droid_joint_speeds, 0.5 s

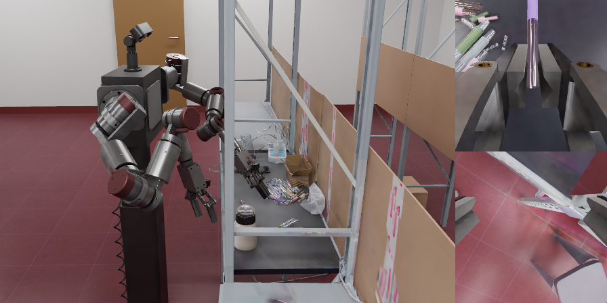R joints 135 -27 -88 -123 84 130 12, 313 -471 136, 30 -1 -95, 63 -75 21, 82. L joints 8 108 19 -54 -50 58 -87, 492 -77 54, 59 -25 -77, -39 -92 0, 9. Camera 519 -1775 855, -10 93 -34, 99 11 0

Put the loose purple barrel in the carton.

[0.00, 0.00, 0.00, 0.00, 0.00, 0.00, 0.00, 0.01, -0.02, -0.03, -0.05, 0.02, -0.03, 0.03, 0.16, 1.00]
